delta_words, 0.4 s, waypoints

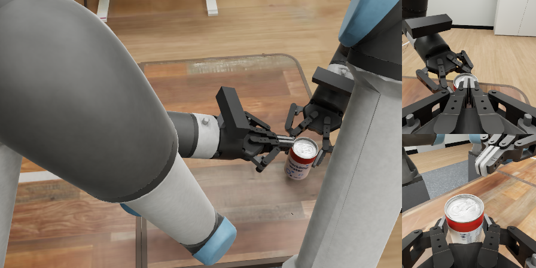R 211 657 457, -48 46 -75, -84 0 54, 50. L 154 585 431, 90 39 20, 22 -1 -97, 1. Camera 740, 0 79 61, 100 0 0

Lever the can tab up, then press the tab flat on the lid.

R right 5 away 1 ccw 1 close 41 L right 15 down 13 away 3 tipaway 0 close 1
